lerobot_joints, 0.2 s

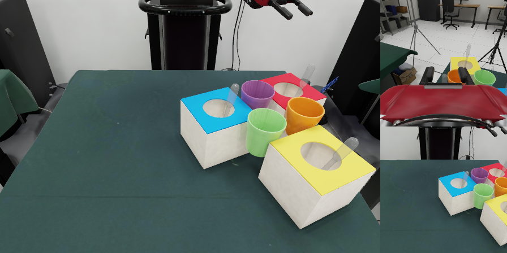R joints -2 -30 -2 134 -25 -89 97, 505 228 286, 90 38 -23, 39 -92 0, 41. Camera 1070 -35 458, -75 5 -66, 4 100 2
{"j1.pos": -1.6, "j2.pos": -29.8, "j3.pos": -1.9, "j4.pos": 133.9, "j5.pos": -25.1, "j6.pos": -89.1, "j7.pos": 96.9, "grip.pos": 98}

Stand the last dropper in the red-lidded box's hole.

{"done": true}
